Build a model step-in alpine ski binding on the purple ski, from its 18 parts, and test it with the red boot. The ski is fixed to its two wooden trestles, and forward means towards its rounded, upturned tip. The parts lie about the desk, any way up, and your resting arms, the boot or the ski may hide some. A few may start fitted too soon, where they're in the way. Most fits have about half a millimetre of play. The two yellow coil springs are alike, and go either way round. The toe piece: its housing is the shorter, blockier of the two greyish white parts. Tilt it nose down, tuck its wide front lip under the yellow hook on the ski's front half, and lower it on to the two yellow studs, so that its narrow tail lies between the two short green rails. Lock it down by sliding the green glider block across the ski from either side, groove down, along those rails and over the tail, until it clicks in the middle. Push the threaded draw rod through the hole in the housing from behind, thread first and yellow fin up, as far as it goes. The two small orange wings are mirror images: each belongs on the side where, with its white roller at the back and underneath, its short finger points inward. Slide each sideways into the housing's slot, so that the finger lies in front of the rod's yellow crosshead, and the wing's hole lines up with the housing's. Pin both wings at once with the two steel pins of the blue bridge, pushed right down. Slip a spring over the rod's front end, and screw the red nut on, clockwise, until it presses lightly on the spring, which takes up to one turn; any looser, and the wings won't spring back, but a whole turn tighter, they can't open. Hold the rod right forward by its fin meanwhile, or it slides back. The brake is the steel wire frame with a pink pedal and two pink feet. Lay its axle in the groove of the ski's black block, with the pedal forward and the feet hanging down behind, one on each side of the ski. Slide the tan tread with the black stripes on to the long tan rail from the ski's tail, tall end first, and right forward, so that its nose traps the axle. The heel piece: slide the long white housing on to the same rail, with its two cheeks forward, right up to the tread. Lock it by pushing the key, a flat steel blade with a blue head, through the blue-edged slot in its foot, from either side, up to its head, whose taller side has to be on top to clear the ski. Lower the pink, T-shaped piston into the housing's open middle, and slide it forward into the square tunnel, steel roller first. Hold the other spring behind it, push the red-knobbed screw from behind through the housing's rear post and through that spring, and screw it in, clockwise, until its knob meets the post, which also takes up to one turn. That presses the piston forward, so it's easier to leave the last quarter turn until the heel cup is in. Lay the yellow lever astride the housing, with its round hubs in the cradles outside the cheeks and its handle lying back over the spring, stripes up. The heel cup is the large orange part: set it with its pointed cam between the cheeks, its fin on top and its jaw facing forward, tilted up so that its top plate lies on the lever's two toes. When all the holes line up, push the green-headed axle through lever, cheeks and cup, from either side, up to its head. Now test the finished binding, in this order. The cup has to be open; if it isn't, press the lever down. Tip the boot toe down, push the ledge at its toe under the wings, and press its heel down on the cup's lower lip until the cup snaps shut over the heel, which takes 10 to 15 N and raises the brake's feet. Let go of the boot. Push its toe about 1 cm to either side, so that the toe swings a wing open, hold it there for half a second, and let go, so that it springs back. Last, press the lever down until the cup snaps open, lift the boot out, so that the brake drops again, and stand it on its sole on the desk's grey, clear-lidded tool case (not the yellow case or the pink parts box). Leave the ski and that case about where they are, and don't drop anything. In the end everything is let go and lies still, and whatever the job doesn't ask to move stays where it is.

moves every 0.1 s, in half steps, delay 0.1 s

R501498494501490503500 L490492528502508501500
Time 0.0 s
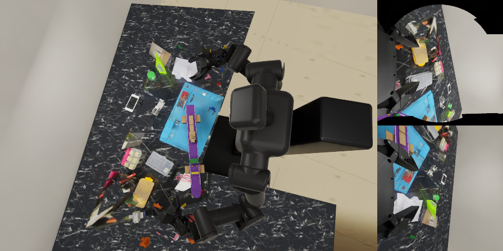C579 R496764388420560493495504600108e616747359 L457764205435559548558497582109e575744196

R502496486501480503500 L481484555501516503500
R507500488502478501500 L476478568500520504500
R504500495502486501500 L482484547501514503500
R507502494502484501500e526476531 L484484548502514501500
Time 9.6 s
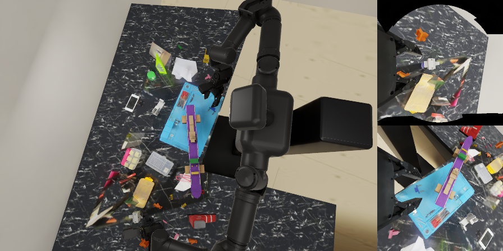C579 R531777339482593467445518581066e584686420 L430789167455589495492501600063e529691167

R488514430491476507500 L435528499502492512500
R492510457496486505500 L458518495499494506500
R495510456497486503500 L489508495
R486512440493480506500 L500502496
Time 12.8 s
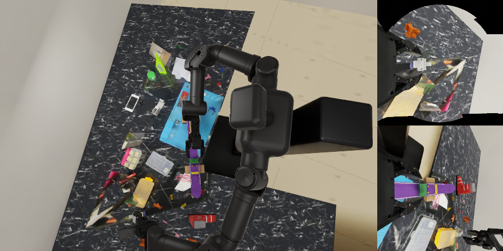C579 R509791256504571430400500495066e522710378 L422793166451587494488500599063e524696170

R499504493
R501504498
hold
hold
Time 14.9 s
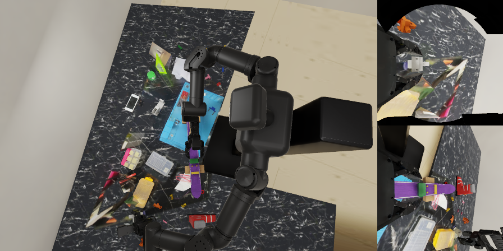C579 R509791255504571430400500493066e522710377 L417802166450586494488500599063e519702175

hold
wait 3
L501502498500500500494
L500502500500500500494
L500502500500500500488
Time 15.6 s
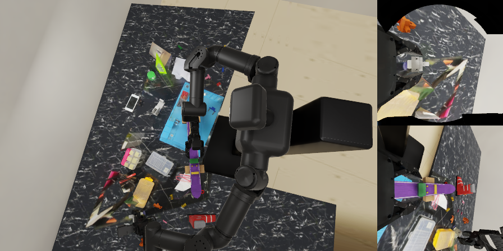C579 R509791255504571430400500493066e522710377 L417802166450586494488500599059e518702175

L502500501500500500488
L503500499500500500488
L501500498500500500488
L500500500500500500494
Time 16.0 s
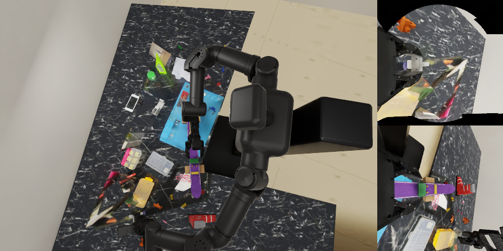C579 R509791255504571430400500493066e522710377 L417802166450586494488500599054e518702175

L500500500500500500494
L500500500500500500494
L500500500500500500504
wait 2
R501510492
R502516486
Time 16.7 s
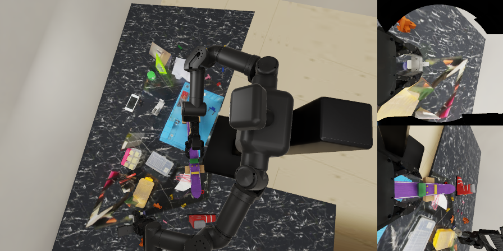C579 R509792255504571430400499494066e522710376 L417802166450586494488500599054e518702175

R504516484
R503512488
R501510492
R501510492
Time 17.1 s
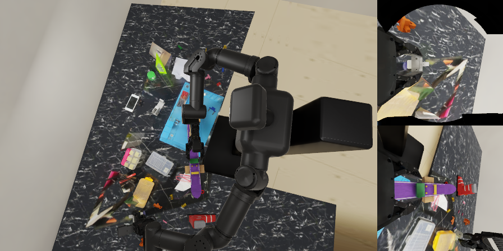C579 R510795252504571430400500494066e521712374 L417802166450586494488500599054e518702175

R502510490
R502508490
R499506491
R500504496
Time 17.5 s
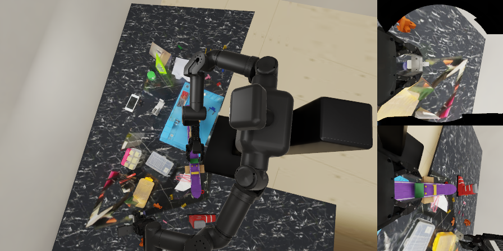C579 R510797251504571430400500494066e522714372 L417802166450586494488500599054e518702175

Re506508502
hold
hold
hold
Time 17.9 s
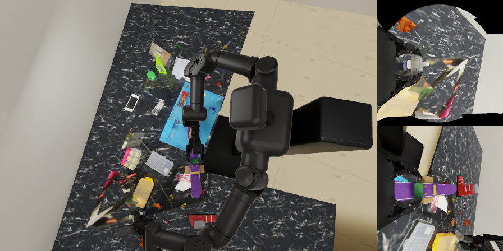C579 R510797250504571430400500493066e522715372 L417802166450586494488500599054e518702175

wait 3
R500498500499500497494
R500498500499500497494
R496500498500500500488
R498500499500500500488
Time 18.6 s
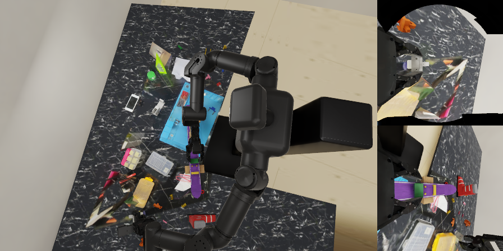C579 R510797251505571430400500493059e522715372 L417802166450586494488500599054e518702175

R498500499500500500488
R498500499500500500488
R498500499500500500488
R498500499500500500494
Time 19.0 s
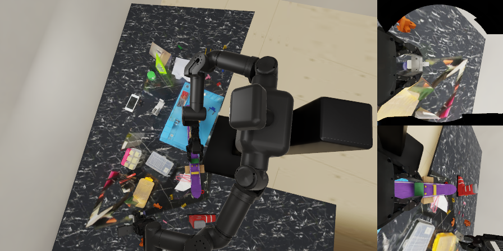C579 R510797251505571430400500493051e522715372 L417802166450586494488500599054e518702175

R498500499500500500494
R498500499500500500494
R498500499500500500504
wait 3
R507500499
R515500500
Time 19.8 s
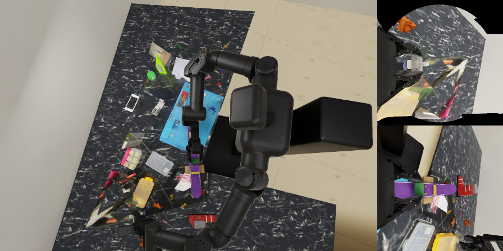C579 R510797251505571430400500493052e522715372 L417802166450586494488500599054e518702175

R519500502
R523500501
R520500500
R520500500
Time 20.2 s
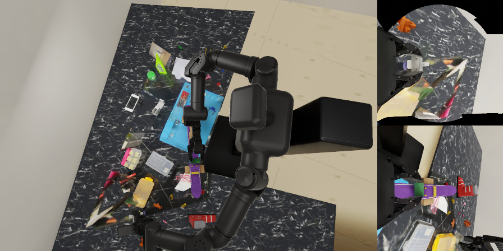C579 R512797251504571430400500493052e522715373 L417802166450586494488500599054e518702175

R522500500
R522500500
R515500500
R509500499e507510505
